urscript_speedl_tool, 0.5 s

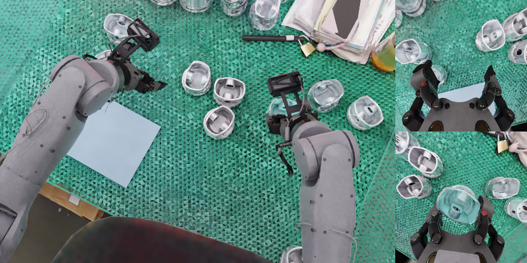R 203 981 231, -13 84 52, 97 0 25, 77. L -123 986 342, 40 81 42, 72 0 -69, 107. Camera 1075, 0 98 19, 100 0 0

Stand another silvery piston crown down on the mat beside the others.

speedl(in_tool([0.043, -0.037, 0.023, 0.05, 0.00, -0.09]), a=5) # right
rq_move(171) # right
speedl(in_tool([-0.084, -0.139, -0.066, 0.46, -0.06, -0.67]), a=5) # left
rq_move(26) # left
